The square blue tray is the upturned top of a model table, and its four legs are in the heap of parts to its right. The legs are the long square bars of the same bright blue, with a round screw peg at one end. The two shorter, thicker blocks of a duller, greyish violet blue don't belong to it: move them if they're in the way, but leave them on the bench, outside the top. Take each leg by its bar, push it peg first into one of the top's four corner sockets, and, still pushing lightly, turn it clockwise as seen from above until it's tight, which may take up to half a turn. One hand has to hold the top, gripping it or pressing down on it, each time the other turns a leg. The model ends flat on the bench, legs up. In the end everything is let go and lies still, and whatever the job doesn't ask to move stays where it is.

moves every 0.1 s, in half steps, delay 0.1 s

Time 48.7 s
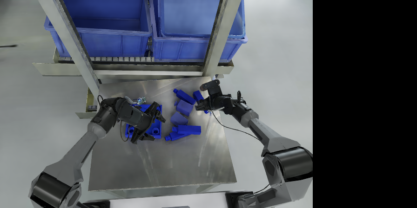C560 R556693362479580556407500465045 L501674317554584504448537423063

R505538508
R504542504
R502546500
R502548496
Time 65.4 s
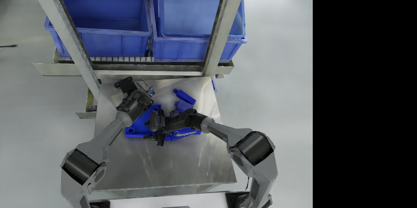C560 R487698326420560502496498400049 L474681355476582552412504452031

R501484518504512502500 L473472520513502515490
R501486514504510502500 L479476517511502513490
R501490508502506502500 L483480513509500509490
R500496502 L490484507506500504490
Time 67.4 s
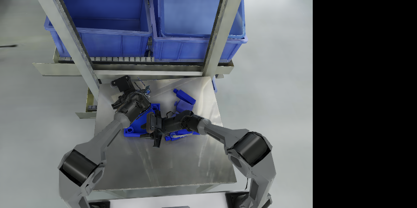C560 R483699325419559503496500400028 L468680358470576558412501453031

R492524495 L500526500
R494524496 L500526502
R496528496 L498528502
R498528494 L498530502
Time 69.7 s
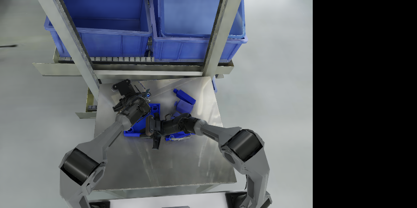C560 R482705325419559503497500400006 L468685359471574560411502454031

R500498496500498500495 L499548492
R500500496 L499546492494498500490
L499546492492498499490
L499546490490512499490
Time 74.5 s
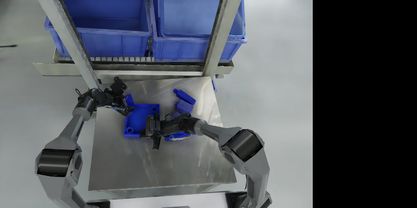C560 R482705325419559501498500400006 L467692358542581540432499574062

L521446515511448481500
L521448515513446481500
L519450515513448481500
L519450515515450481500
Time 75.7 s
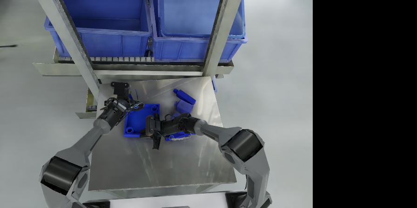C560 R482705325419559501498500400006 L467689358500578562400497504062

L511470509507452488500
L508474507507452490500
L506476504507452492500
L504476502504452494500
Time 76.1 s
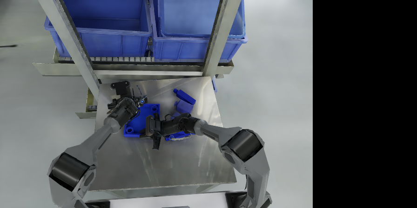C560 R482705325419559501498500400006 L467688359485577562403499477062

L504476500504468496500
L502476500504482496500
L502476500504494498500
L502476500
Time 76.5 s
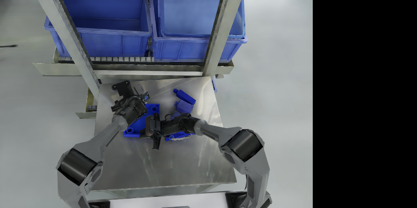C560 R482705325419559501498500400006 L467688359475577559408500462062

L502476500
L502476500
L502478500
L502482500
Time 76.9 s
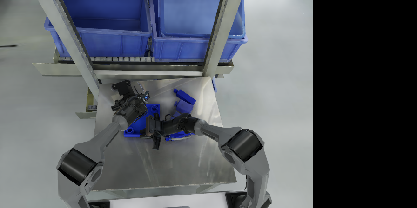C560 R482705325419559501498500400006 L468687359475576560408501461062

L500488500
L500490498
L500492500
L500496500
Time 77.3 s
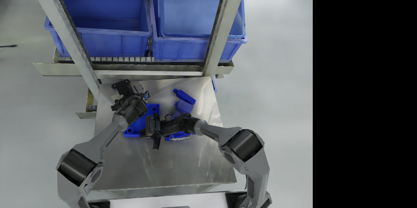C560 R482705325419559501498500400006 L468686359475576560408501461062

hold
hold
R510524499498502494495 L500500500500500500460
R518548497497502486495 L500500500500500500460
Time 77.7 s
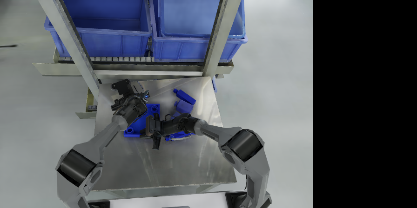C560 R482705325419559501498500400006 L468685359475576560408501461055

R518546497497502488495 L500500500500500500460
R518544497497502488495 L500500500500500500470
R518544497497502488495 L500500500500500500471
R518544497497502488495 L500520496500500500471
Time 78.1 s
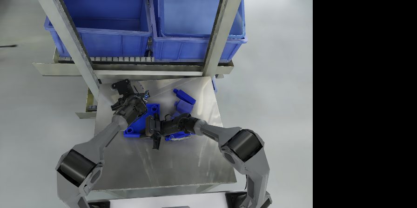C560 R482705325419559502498500400006 L468685359475576560408501461031

R518542497497502488495 L498534494
R518544497497502488495 L498534494
R524544506499506488495 L489536491496508504490
R529546512499508486495 L483536489491516507490
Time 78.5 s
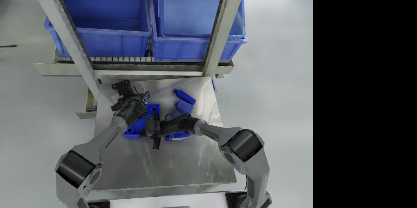C560 R482705325419559502498500400006 L468685359476574563407502462031

R531548514499508486495 L481538489489518509490
R531548516499508486495 L481540489487524511490
R533548516499510486495 L481540489487530511490
R535548518499510486495 L479542489485534513490
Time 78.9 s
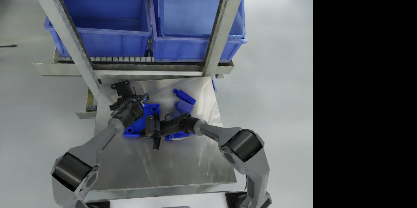C560 R482705325419559502499501400006 L468685359482573565404502471031

R500500500500500500495 L500500500500500500490
L500500500500500500490
R504506502 L496506498
R504506504 L498506502
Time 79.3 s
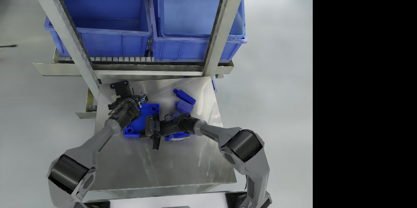C560 R482704325419559502499501400006 L468685359485574566403502475031

R504506504 L498506500
R502502502500502500522 L500506502498500500522
R502498502500502500522 L502506502500502498522
R502474500498504502515 L502490496500502498518
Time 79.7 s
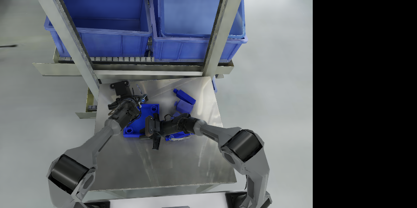C560 R482705325420560502498501400019 L468685359485574566403502475042

R502446498496506504500 L505476488
R504438498491518507500 L505466482
R508440501491528511500 L507462478
R512452499489536513500 L508464476497502492500
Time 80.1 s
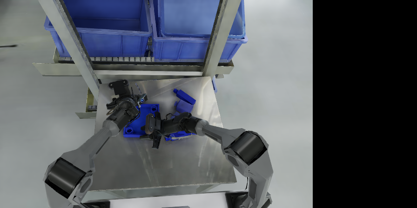C560 R483701326420560506491498400027 L467681357484573566403502475051

R514462499487542513500 L507470478497504490500
R514464501489544513500 L505480480495510484500
R516464503489544513500 L503486482495512480500
R518464503489544513500 L501498486496514476500
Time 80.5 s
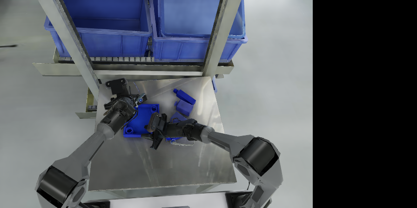C560 R486698326421558521467490406027 L467674353490575565403506478051

R518464501489542511500 L505508490496518474500
R518464501487542511500 L510512495500520472500
R518466499485540511500 L514514497502520470500
R518468497481538511500 L514514501506518468500
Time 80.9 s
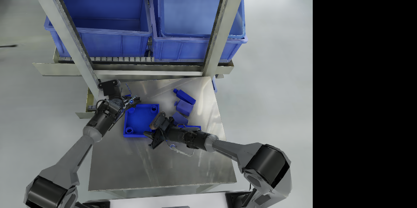C560 R491695327428558538443482420027 L466674350504578563402516486051

R518468497479536511500 L514512503510516469500
R518468497477534511500 L514510507514514471500
R516470495477534513500 L511510511518510473500
R516472495477534513500 L509510513522506475500
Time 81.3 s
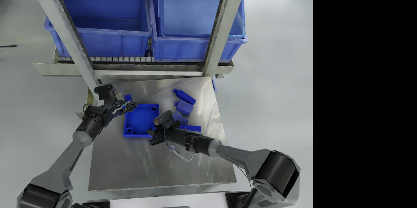C560 R496693327437562547426471439027 L466677347519576562404527497051

R514470497481532513500 L505510514524502477500
R514470499481534513500 L499514516525496484500
R514468503483534515500 L493518518525492490500
R512466505485536515500 L487526517524486496500
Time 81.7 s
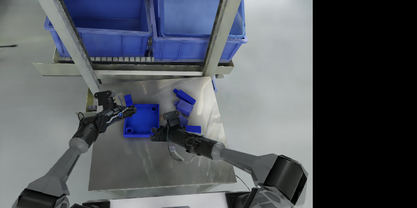C560 R502692327447568551416461464027 L467681345529569566406533507051

R514468505485536515500 L481532515526484502500
R514468507485534513500 L479536513524482508500
R516470507485532511500 L479540511523482514500
R518472507483530511500 L479540511521480515500
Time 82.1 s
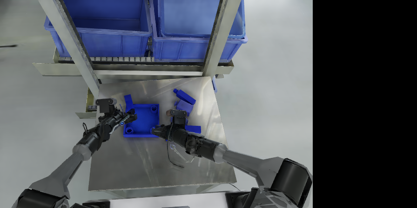C560 R506690327455571554413452491027 L466686344525563574404528509051

R518474505481530511500 L479544511519482519500
R518476507479528513500 L477546511515482523500
R519478509477528513500 L475548508510480525500
R521480511477526513500 L472546506504478528500
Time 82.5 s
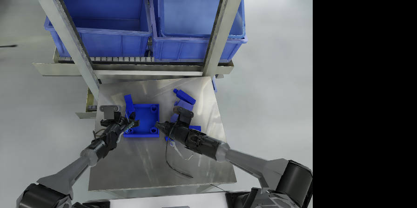C560 R510688326462577551417447519027 L466691344517558580402516510051

R521480511477524513500 L466546504500478530500
R521482513477524513500 L466538504499480522500
R521482513477524515500 L468528504499482514500
R523484514475522514500 L474522504499484508500
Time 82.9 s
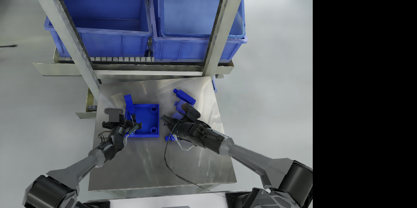C560 R515688325466584542427448544027 L465695344508558581400504506051

R523486514475522516500 L476520504500486506500
R523488514475522516500 L476520504500488506500
R525490512475522516500 L476520504500488504500
R525492512475522516500 L480516503500488504500
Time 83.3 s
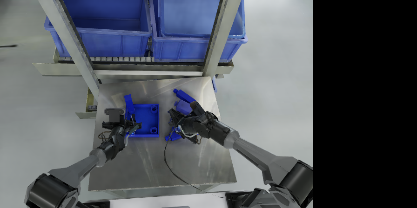C560 R519687325464588531441452565027 L464696344505558582400502504051

R525494512475522518500 L486510501500492502500
R525496512473524520500 L492504501
R525498510473524520500
R528500508473524520500
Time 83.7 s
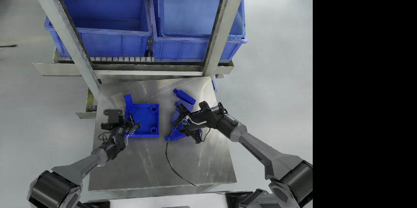C560 R524687326458588522457460581027 L462698344500558582400501500051

R528504506471522520500
R528510504469522520500
R530516500467524520500
R530522496467524522500
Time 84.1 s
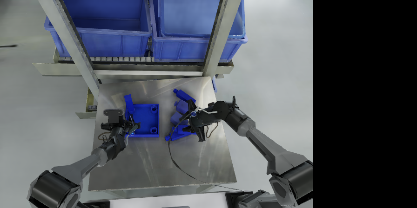C560 R528686327450585515476469592027 L462698344500558582400501500051

R532524494465524522500
R533526492465524522500
R531524492467522520500
R523522489473516516500
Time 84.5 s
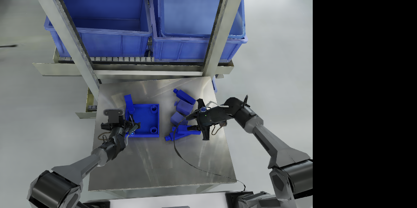C560 R534688328442581512495482598027 L462698344500558582400501500052

R517520489479512513500
R513518487481508511500
R511518487481506511500
R511518485483506509500
